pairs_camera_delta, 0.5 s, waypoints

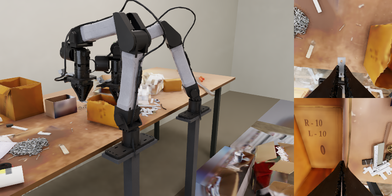R -138 14 1228, -2 96 29, 47 -25 85, 2. L -257 2 1037, -7 95 31, 49 -24 84, 12. Camera 454, 0 -96 -29

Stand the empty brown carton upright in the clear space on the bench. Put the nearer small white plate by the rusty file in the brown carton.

R: position x=+2 y=+14 z=+1 rotation rx=+0.0 ry=+1.2 rz=-0.8 grip=+24 | L: position x=-3 y=-4 z=+0 rotation rx=+0.4 ry=-0.3 rz=+0.5 grip=-5
